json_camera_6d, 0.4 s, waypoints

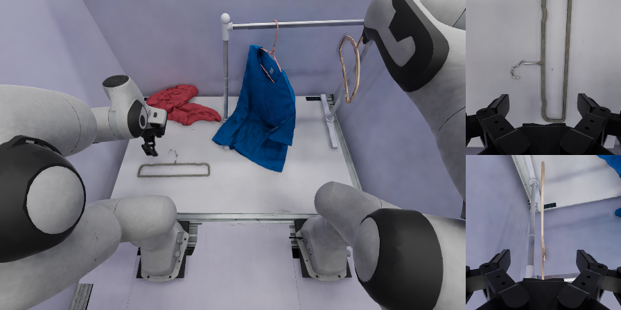R 432 -327 566, 16 -9 98, -97 -20 13, 85. L -316 -41 821, 1 50 87, 2 87 -50, 85. Camera 865, -2 -49 -87
{"right": {"position": [0.432, -0.327, 0.566], "rotation": [-0.185, 0.975, 0.123, -0.970, -0.201, 0.134], "gripper": 0.085}, "left": {"position": [-0.316, -0.041, 0.821], "rotation": [1.000, -0.025, -0.002, 0.021, 0.866, -0.499], "gripper": 0.085}}

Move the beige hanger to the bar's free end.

{"done": true}
